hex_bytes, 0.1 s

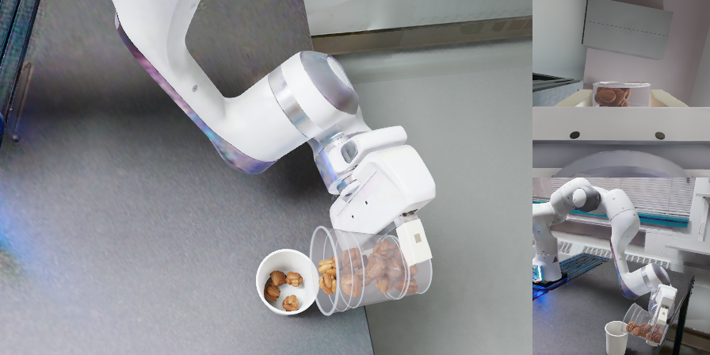R 158 450 117, 32 4 -95, 17 -99 1, 69. Camera 580, 0 89 45, 100 0 0

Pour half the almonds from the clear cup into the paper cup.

8008008008008008002F6
